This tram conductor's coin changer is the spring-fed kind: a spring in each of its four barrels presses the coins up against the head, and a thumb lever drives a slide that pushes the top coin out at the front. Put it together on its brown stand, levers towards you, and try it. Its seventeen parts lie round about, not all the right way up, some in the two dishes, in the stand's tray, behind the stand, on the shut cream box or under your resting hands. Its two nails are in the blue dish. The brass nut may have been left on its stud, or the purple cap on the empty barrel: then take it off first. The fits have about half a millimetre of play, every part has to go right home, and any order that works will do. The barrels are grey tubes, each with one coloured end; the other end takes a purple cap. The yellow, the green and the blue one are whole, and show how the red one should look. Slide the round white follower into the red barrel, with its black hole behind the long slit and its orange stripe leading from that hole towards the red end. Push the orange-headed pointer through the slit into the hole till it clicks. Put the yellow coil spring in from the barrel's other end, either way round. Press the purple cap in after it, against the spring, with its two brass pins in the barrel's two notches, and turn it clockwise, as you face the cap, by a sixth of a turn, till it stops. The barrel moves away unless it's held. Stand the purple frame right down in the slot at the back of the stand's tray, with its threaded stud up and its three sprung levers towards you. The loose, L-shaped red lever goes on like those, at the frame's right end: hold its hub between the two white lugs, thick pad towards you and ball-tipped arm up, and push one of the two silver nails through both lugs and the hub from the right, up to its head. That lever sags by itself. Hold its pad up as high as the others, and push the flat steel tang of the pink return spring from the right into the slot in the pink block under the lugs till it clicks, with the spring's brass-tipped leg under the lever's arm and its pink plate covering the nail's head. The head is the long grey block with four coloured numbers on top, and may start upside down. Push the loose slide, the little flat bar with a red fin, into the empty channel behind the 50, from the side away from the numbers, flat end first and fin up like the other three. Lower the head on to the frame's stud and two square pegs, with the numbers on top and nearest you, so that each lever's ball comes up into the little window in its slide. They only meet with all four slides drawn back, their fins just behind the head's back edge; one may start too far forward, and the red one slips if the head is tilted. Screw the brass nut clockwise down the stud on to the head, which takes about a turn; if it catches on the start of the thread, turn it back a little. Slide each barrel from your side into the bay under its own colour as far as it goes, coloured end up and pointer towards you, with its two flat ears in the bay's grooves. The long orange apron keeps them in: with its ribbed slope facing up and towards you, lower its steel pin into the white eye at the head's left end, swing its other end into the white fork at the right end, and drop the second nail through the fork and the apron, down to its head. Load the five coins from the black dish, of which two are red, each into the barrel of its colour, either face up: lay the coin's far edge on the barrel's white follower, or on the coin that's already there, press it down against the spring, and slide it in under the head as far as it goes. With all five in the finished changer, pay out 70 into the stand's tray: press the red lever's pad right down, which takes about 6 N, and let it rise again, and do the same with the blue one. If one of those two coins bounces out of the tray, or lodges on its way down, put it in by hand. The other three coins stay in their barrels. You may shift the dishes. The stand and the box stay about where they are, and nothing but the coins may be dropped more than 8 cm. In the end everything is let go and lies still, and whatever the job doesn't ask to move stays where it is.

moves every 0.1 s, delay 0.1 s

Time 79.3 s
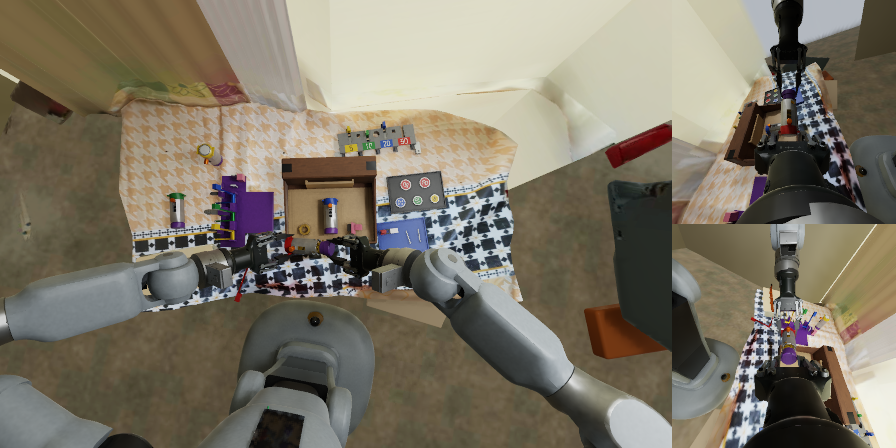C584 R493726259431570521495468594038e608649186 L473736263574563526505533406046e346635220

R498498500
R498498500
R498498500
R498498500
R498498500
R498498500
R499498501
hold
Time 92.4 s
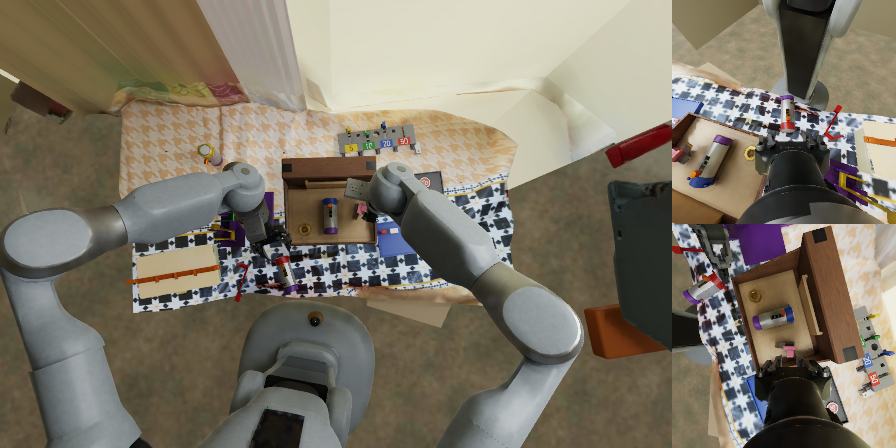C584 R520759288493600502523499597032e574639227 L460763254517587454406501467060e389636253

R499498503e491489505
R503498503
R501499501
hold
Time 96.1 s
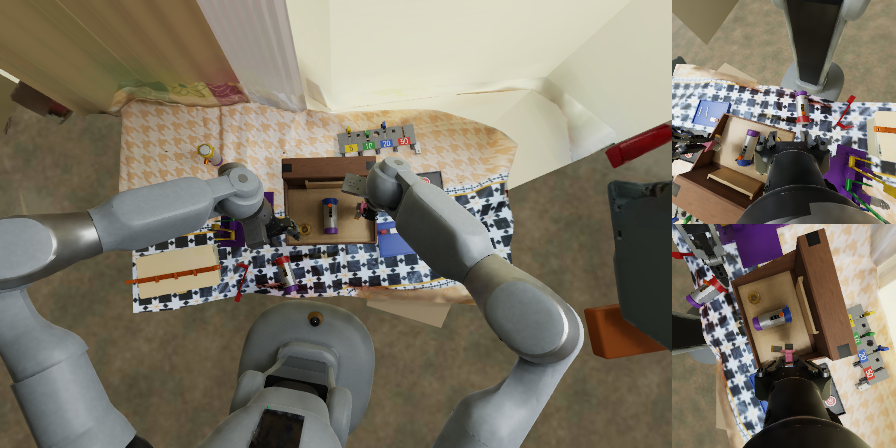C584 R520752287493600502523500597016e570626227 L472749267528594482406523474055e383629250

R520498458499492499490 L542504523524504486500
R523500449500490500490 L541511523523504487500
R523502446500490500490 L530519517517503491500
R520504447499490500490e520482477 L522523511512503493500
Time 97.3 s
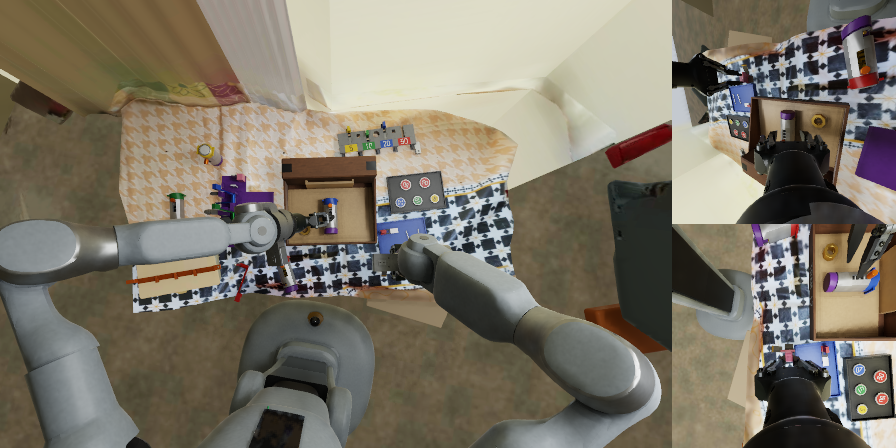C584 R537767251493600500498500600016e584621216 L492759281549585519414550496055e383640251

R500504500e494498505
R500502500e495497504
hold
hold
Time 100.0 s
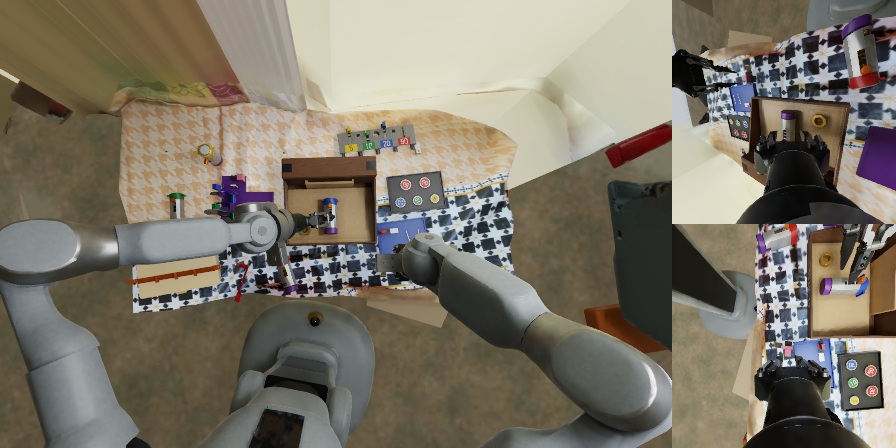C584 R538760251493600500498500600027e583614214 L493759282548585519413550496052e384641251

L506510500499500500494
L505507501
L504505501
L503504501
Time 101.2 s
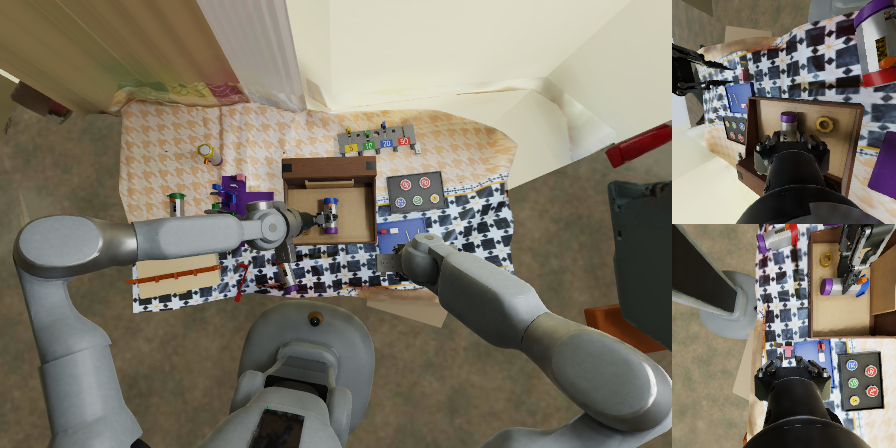C584 R538760251493600500497500600027e583614214 L496765283548586518413550495038e388644253

L500500500500500500463
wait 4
L500487499
L500474499
L501469493
L499472484
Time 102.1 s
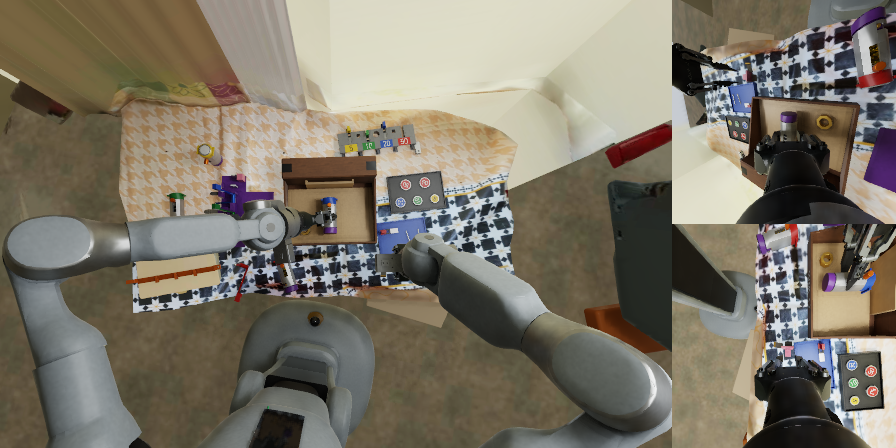C584 R538760251493600500497500600027e583614214 L496757282548586518413550496038e385641252

L493486460500499499490
L491494445e478509490
L488501433499500500490e480515490
L491499435
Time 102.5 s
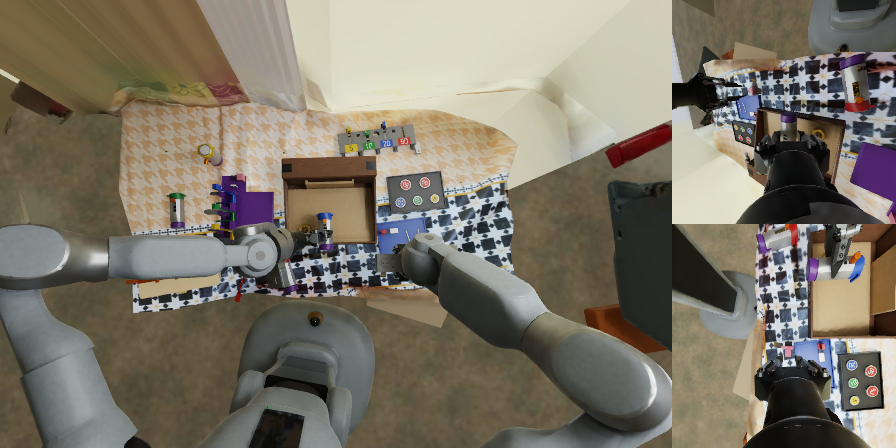C584 R538760251493600500497500600027e583614214 L491754264547586521413550494038e379641249

L494501447500500500490
L493507456
L495519472e498523497
L498530483e500530497
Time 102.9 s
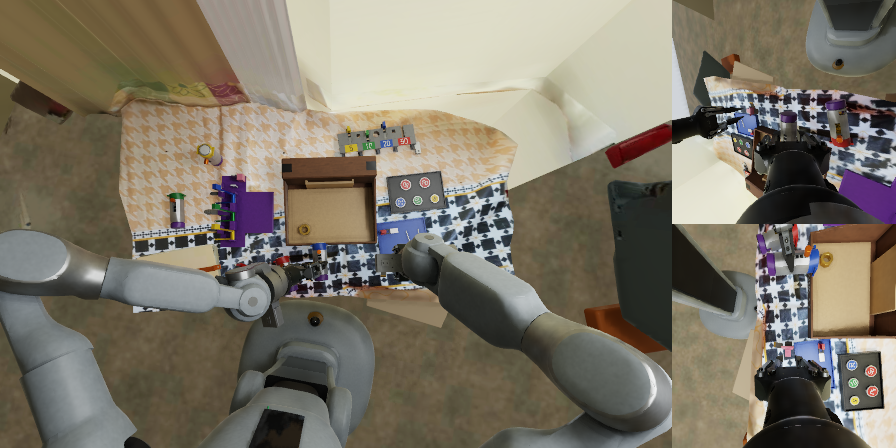C584 R538760251493600500497500600027e583614214 L490757247548585521413550495038e377646247

L497529494
L500521500
L500513501
L499509501e498511497
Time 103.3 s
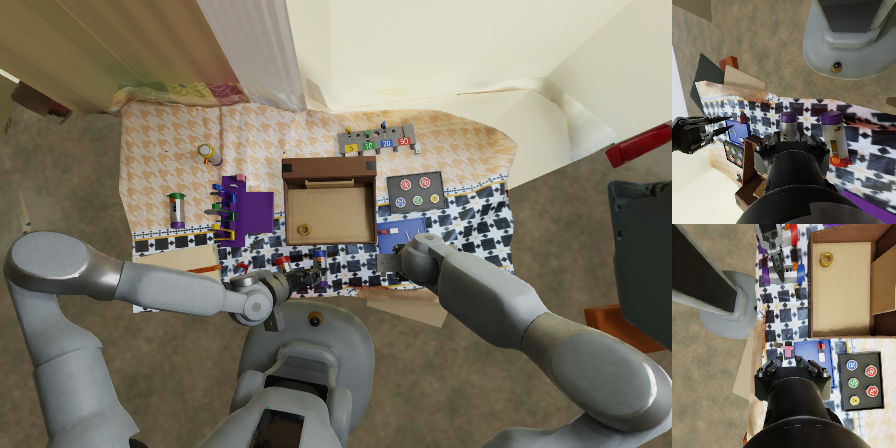C584 R538760251493600500497500600027e583614214 L489767246547586520413550494038e377654247

L500504501e497509497
hold
hold
hold
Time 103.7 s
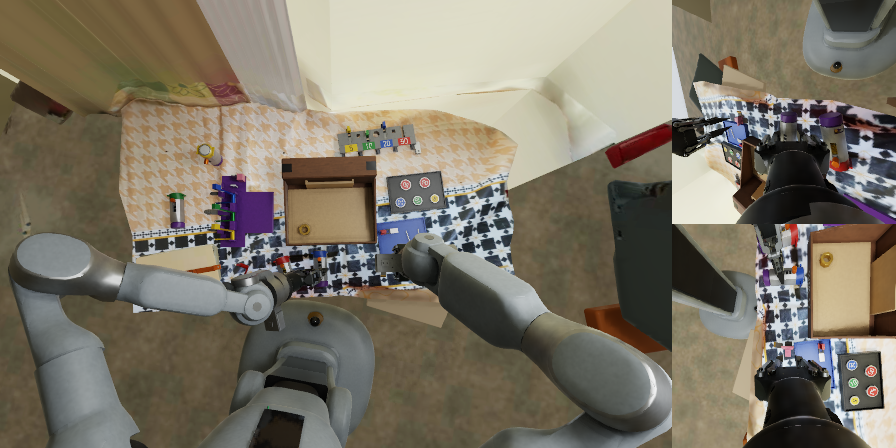C584 R538760251493600500497500600027e583614214 L489768246548585521414550494038e377656246

L499500501500499500517
L499500501500499500517
L500500500500500500515
L500500500500500500505
hold
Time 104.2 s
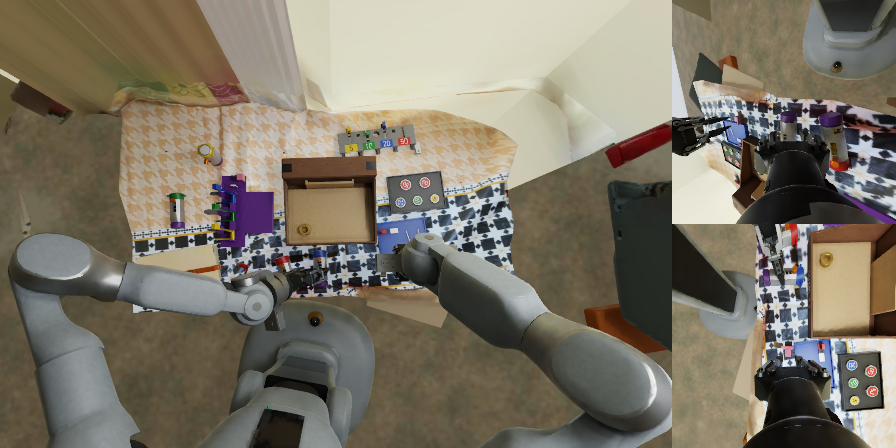C584 R538760251493600500497500600027e583614214 L489768246548585521414550493053e376655246

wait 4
L494490497
L488480495
L478473498497497500485
L469472500493495501485e459483474
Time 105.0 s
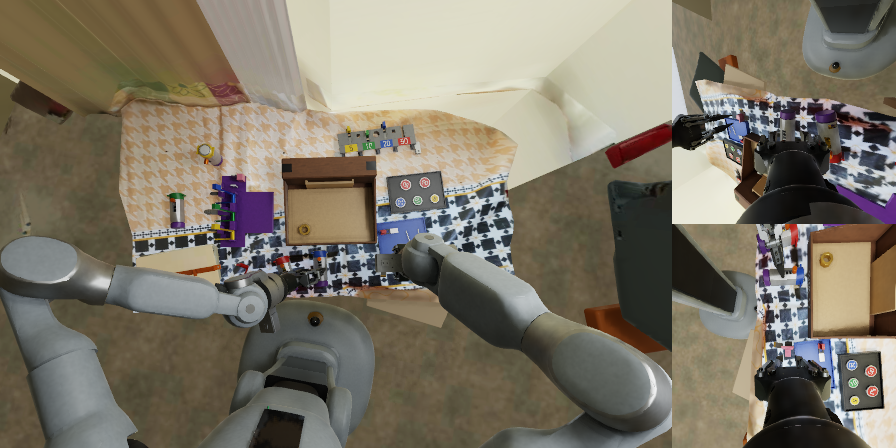C584 R538760251493600500497500600027e583614214 L483762245547586520413549490050e369651241

L458470509489491501489e449482462
L453468514486488501500
L448467520486486502500
L448466521486486501500
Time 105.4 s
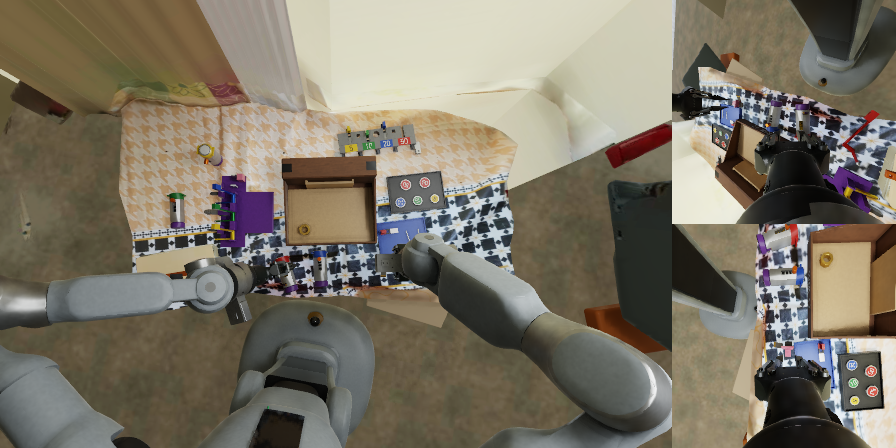C584 R538760251493600500497500600027e583614214 L463750248542591509415542467039e351644225

L445467522486486501500e467494452
L444467523486486502500e475499458
L445468523485486502500
L445468525486485502500
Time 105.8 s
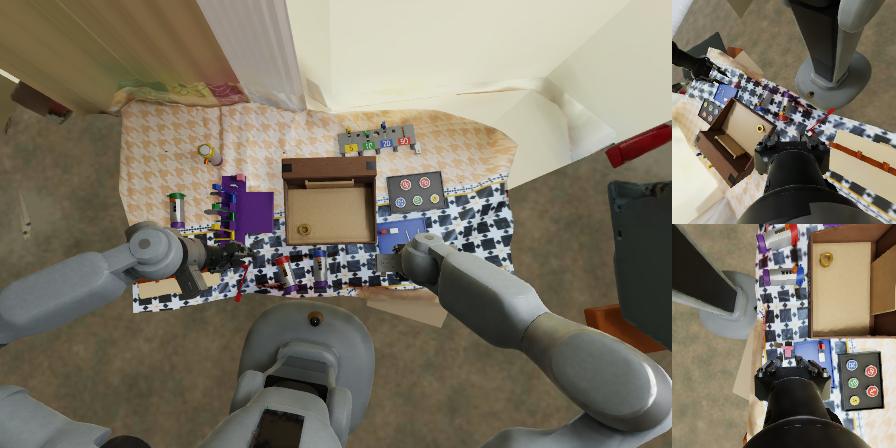C584 R538760251493600500497500600027e583614214 L440737254539592494423529442039e340641209

L443469526486485503500
L444469523486485502500
L450478526486484500500
L454487527486482498500
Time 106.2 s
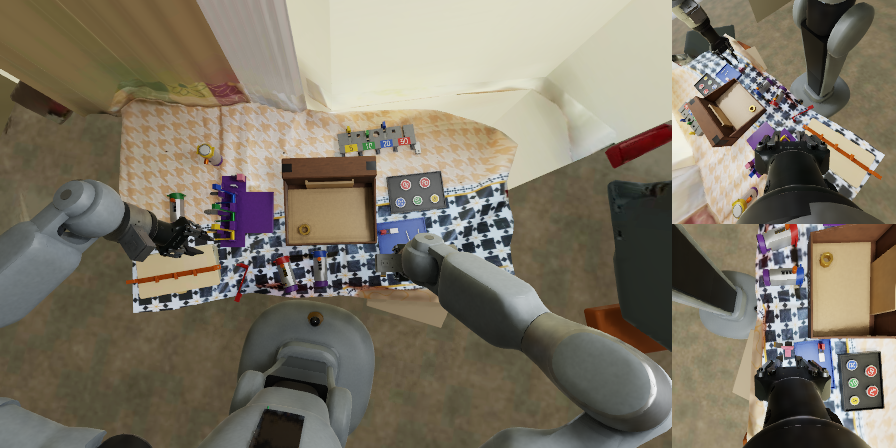C584 R538760251493600500497500600027e583614214 L418725261540590482438512423039e338640203

L467508530487479494500
L479525533489477490500
L493546529490477487500
L503556530493476486500e508518517
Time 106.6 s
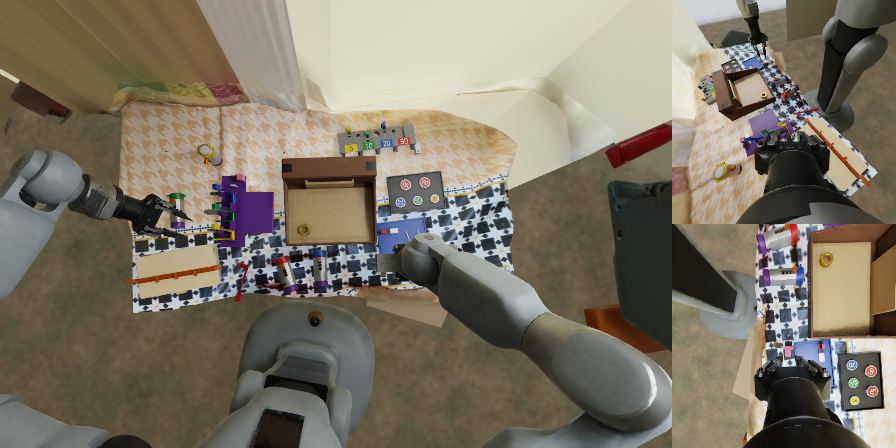C584 R538760251493600500497500600027e583614214 L410732274559579483466506406039e339642206

L505557524493479487500e509523517
L505550522495482488500
L504539521497485491500
L503533515497488493500
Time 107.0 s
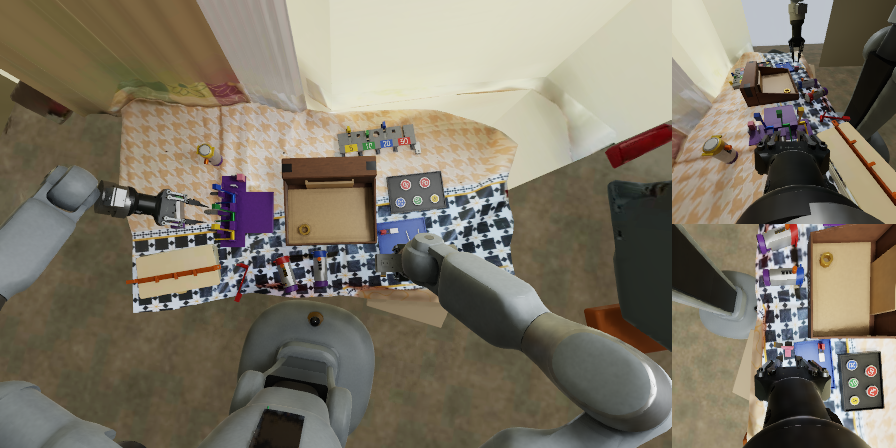C584 R538760251493600500497500600027e583614214 L414752283576565496493502400039e343649213

L502524510498491495500
L501518506498494497500
L500508504499497498500
L501503501
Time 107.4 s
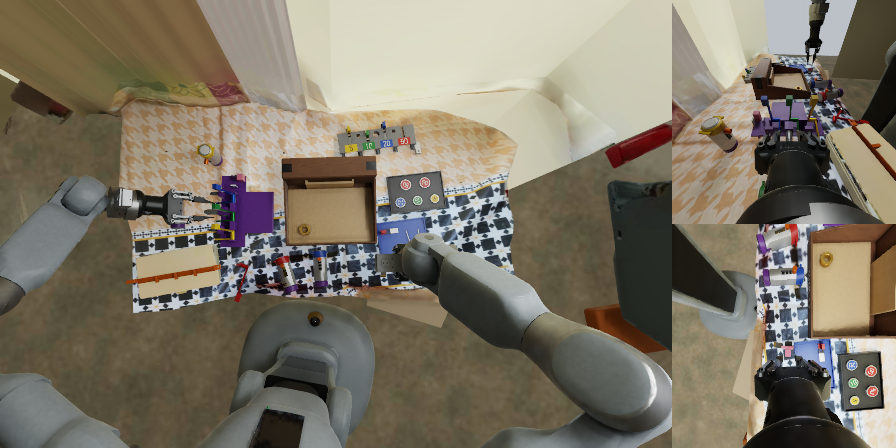C584 R538760251493600500497500600027e583614214 L414759286579561502502500400039e345653216

hold
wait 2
L506504499
L510507498
L512508496
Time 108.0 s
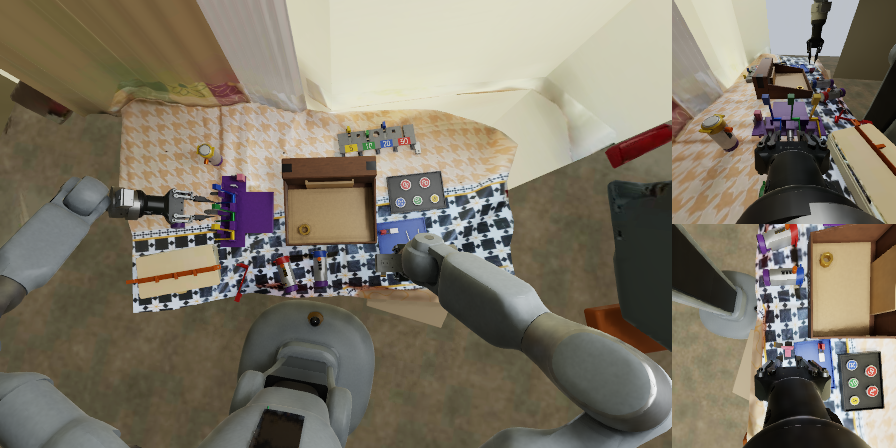C584 R538760251493600500497500600027e583614214 L416761286580561502503500400039e346654217

L510506497
L506505498
L505504498
L505504499
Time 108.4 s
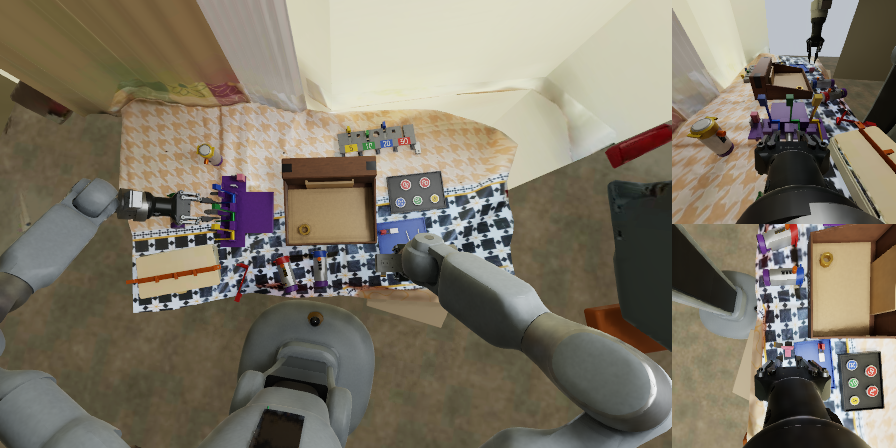C584 R538760251493600500497500600027e583614214 L419763286580560502503500400039e346655218

L506504499
L506505499
L505505498
L503503499499501500462
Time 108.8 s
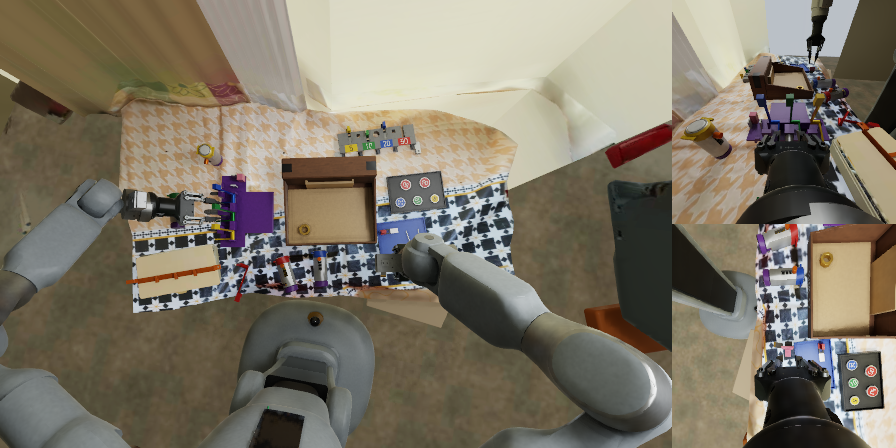C584 R538760251493600500497500600027e583614214 L421764286580560502502500400039e347656218

L502501499499501500462
L500501500500500500474
L500501500500500500479
L500501500500500500479
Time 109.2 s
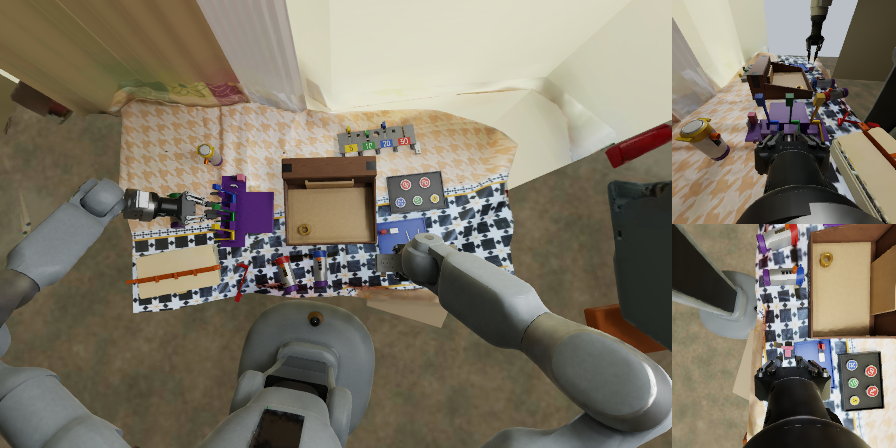C584 R538760251493600500497500600027e585614212 L421764286580560501502500400022e347655218

L500501500500500500479
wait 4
R499495507503504507500 L500488500
R499490514506509514500 L500476500
R502484521508514521500 L505454501502502501490
R501481526510516526500 L511439504505504502490
R504480529511518526500 L525432507510508505490
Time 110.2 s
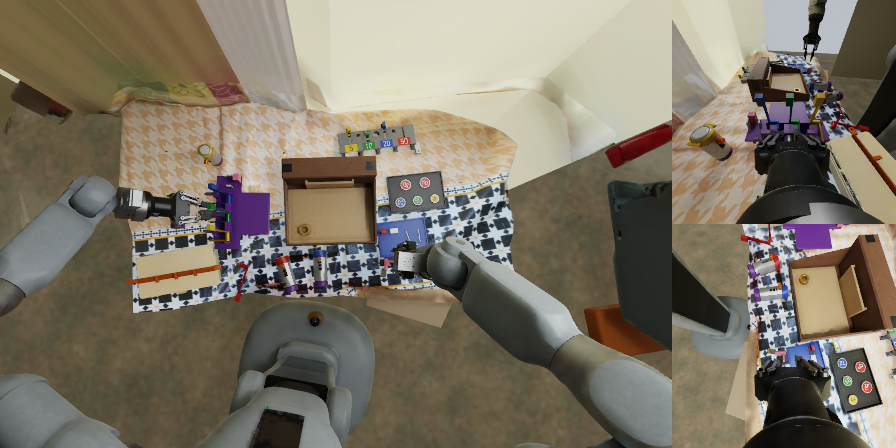C584 R536754258465593514515491598027e596619200 L421751285577564500500501400022e344650214

R504481527510518526500e534534451 L533436506513512510490
R503481527510517527500e528538456 L539438505514515510490e498493497
R504481527510518527500 L538441505514515510490e502497504
R505482526509518526500 L535453505513513510490
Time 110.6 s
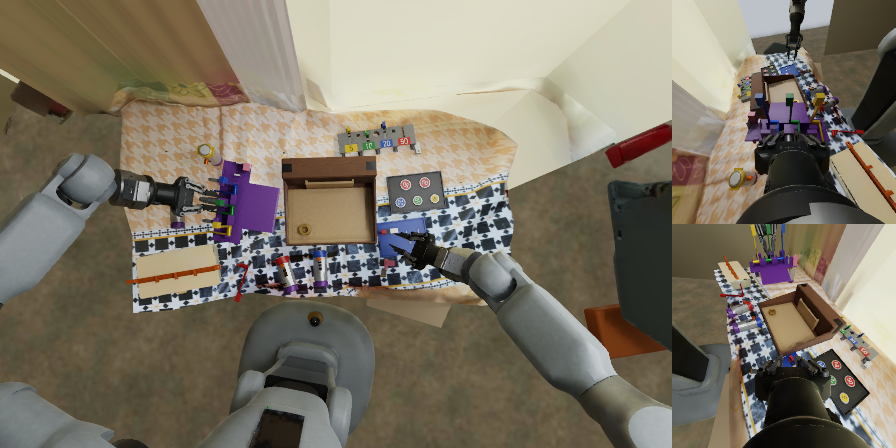C584 R535745270438569538543489590027e608631184 L431730288563577500481516403022e342645213

R505483525509517525500 L536459503513514510490
R505488521508514521500 L534472504513514511490
R505491516506511518500e503526492 L533482505514514512490
R504494512504508512500e502521493 L533490503514514512490
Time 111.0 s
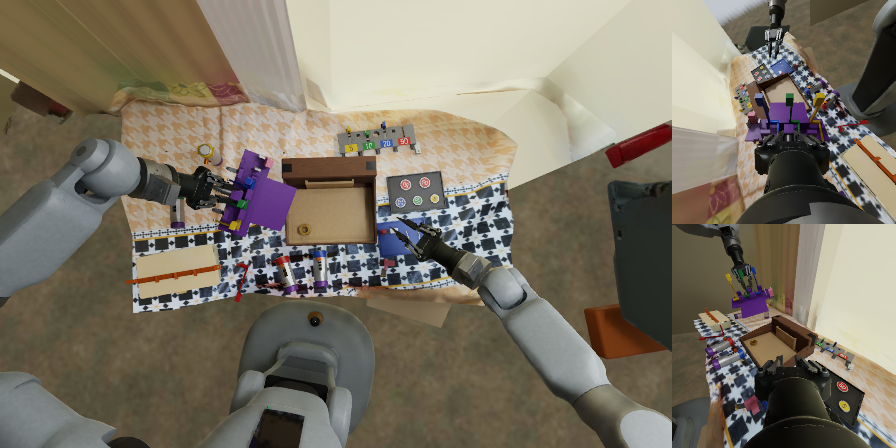C584 R535738279429541558562498578027e611640179 L443720291548587504459527413022e347643221

R504496509503506508500 L533493503513514512490
R502497505502503504500 L531496503513514512490e524500528
R502501501 L531495504513514512490e526500528
L532495504513513512490
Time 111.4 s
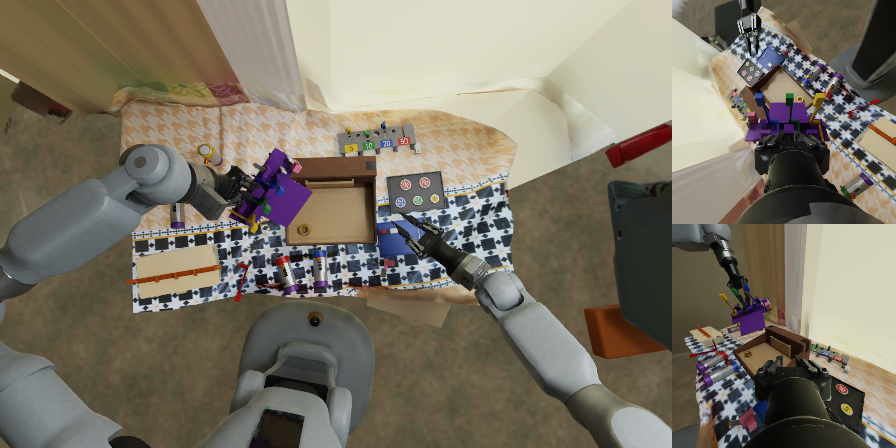C584 R535737280430534562566501575027e611645177 L455720293532594513437532429022e357641233

L532494504513513512490
L530495504513513512490
Re501505495 L530495505513513513490
Re501505494 L530495505513514513490
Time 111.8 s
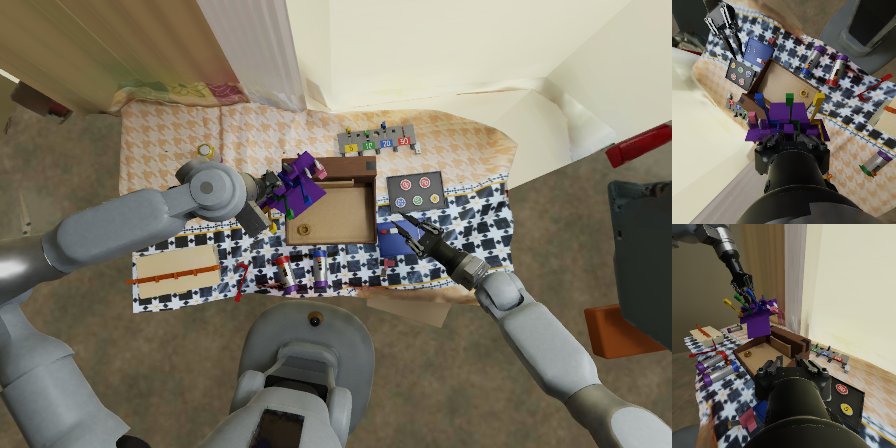C584 R535737281430534562566500575027e611645177 L468720295517595526419529449022e371639244

L530495506513514513490
L528496506513513513490
L529496507514512512490e545475516
L528495507514512512490e547472513
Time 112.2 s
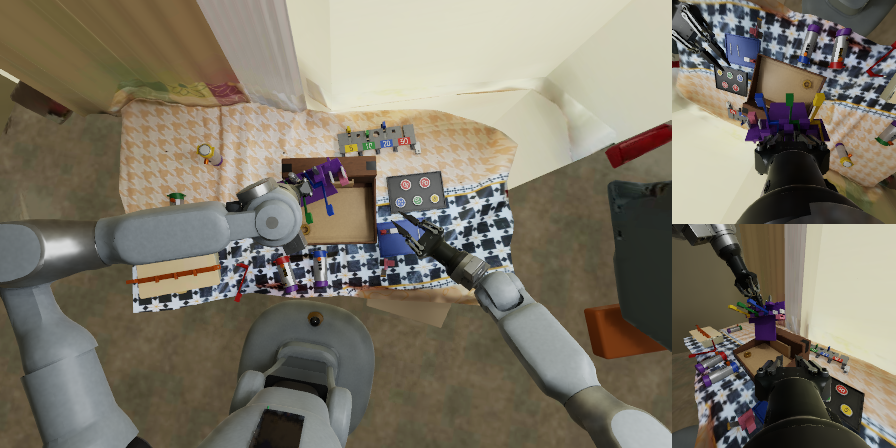C584 R535737281430534562566500575027e611646176 L480720297506591541406519471022e389633252

L528494509514513513490
L525495508513512512490
L524495508512511512490
L517495507509508509490e536479500
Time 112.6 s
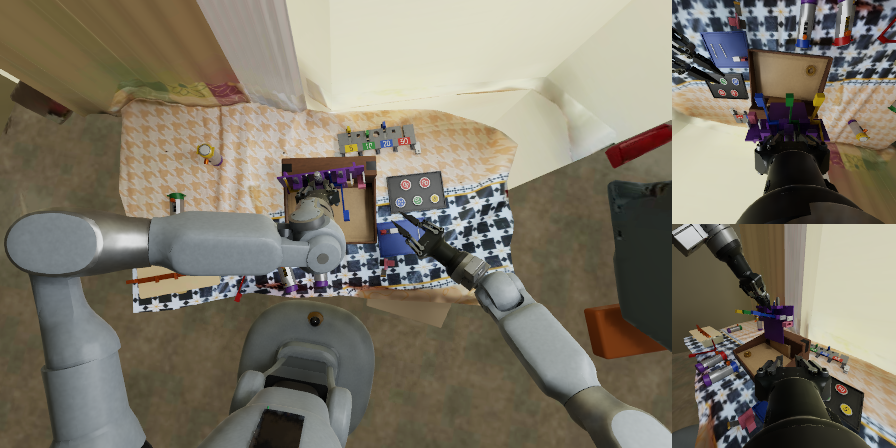C584 R536737281430534562567500575027e611646176 L491720300498583556400504491022e407625256

L512495506506505505490e527478497
Re501504496 L503493507504501502490
Re501504496 L502495504
L500495503
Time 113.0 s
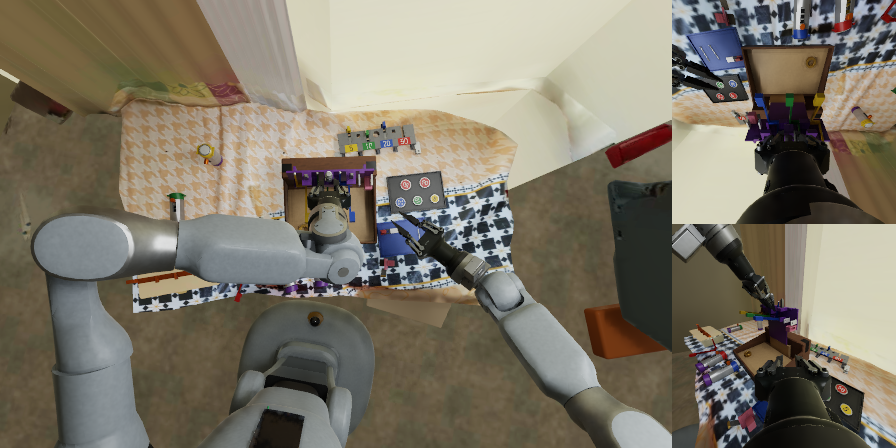C584 R536737281430534562566500575027e612647175 L494720301497580560400500496022e415621256

L500495503
L500495503
L500495503
L500495503
L500495503
L500497502
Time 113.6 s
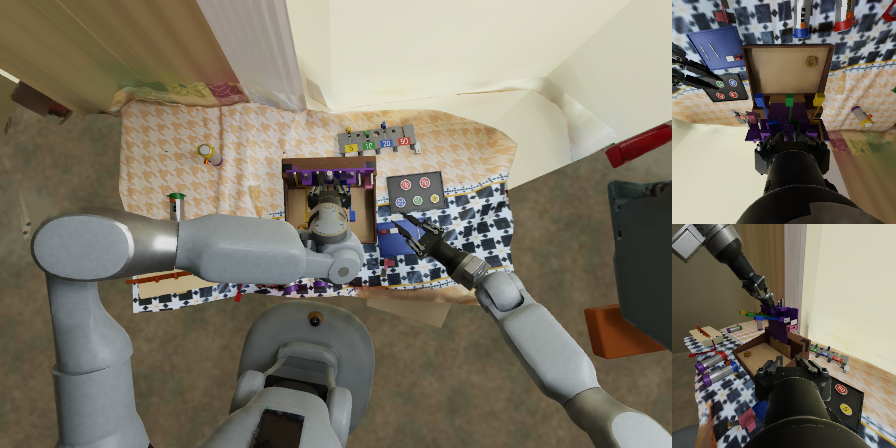C584 R536737281430534562567500575027e612647175 L494719301497580560400500495022e415621256

L500498501
L500498501
hold
hold
hold
